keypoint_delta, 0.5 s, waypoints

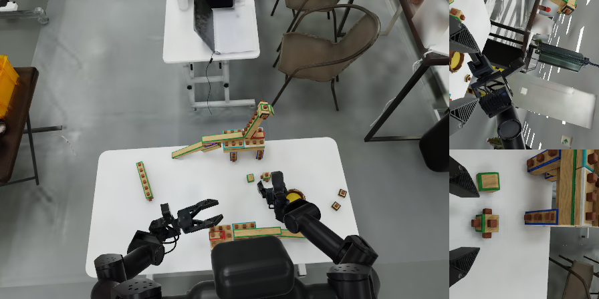R 184 1403 532, -9 70 70, 99 0 13, 68. L -37 1243 359, 95 -8 31, 27 -30 -92, 62. Camera 1464, -1 89 45, 100 1 0

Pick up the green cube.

R495540542497501500506502498 L500500500501498496499501504
